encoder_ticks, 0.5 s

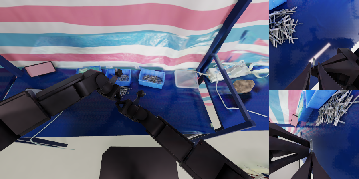R joints -4 6 46 -84 -82 -12 13, 450 115 76, 53 77 -37, -5 -41 -91, 0. L joints 31 -35 -59 91 69 8 -68, 473 113 93, -8 -42 -91, -51 -76 40, 14. Torso joints 20. Base. Camera 216 24 623, 50 1 -87, 1 -100 -1
1998,2112,2576,1095,1110,1911,2195,0,2401,1653,1373,3086,2839,2141,1277,14,20,0,0,2048

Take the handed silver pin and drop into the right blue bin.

2017,2116,2433,950,1040,1580,2192,0,2376,1480,1426,3130,2909,2026,1292,14,20,0,0,2047
